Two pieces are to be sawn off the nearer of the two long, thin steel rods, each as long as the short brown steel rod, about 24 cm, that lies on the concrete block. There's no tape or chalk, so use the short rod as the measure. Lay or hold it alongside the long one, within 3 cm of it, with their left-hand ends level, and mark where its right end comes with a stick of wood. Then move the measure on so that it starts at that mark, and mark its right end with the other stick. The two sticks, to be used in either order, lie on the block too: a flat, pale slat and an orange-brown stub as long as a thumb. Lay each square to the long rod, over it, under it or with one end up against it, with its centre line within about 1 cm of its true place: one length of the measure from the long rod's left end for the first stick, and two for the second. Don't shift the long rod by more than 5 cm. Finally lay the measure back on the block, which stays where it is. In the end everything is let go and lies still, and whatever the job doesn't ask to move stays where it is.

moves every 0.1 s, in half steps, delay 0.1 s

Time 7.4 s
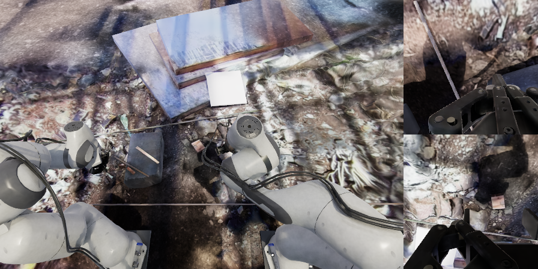C555 R520705377494593535408508463067e585616254 L370754373498600495531505595000e387611289

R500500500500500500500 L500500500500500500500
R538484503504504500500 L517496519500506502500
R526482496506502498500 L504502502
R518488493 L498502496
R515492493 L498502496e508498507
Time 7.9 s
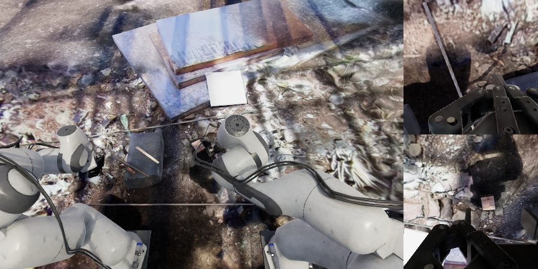C555 R514707377492594533408506462065e582613261 L368754371499600496530504595000e385612286

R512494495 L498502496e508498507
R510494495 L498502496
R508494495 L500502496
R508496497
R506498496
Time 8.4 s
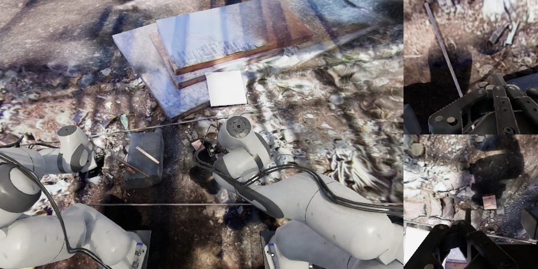C555 R516707377493594534408507462065e583614259 L368754371498600495529505595000e386611286

hold
hold
hold
hold
hold
L513500517500504498514
